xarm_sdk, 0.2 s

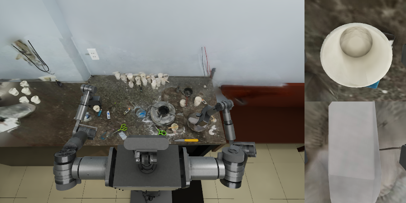R 433 -391 91, 10 25 -96, 91 -42 -2, 77. L 579 494 49, 1 1 -100, 1 -100 -1, 80. Camera -126 -24 1315, 52 1 -86, 0 -100 -1
right.set_servo_cartesian([432.8, -391.2, 91.0, -179.1, -15.9, 64.6])
right.set_gripper_position(822)
left.set_servo_cartesian([578.6, 493.7, 49.2, -179.7, -0.6, 0.3])
left.set_gripper_position(850)

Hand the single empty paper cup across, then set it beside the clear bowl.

right.set_servo_cartesian([435.4, -391.3, 126.0, -179.5, -16.1, 64.6])
right.set_gripper_position(829)
left.set_servo_cartesian([577.5, 493.5, 40.5, -179.7, -0.3, 0.3])
